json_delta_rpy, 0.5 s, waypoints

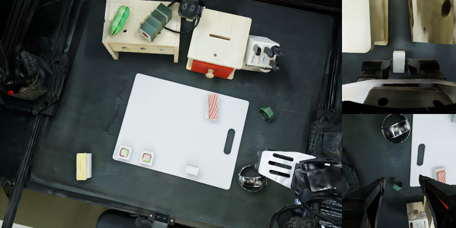R -93 -224 184, 1 0 -100, 5 100 0, 52. L 322 44 27, -17 0 -98, -2 100 1, 20. Camera -106 13 721, 13 3 -99, 21 -98 0

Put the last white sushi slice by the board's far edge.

{"right": {"position": {"x": 0.0, "y": 0.1, "z": 0.2}, "rotation": {"roll": 0.1, "pitch": 0.0, "yaw": 0.0}, "grip": 0.82}, "left": {"position": {"x": 0.5, "y": -0.2, "z": 67.9}, "rotation": {"roll": 0.0, "pitch": 0.1, "yaw": -0.1}, "grip": 0.08}}
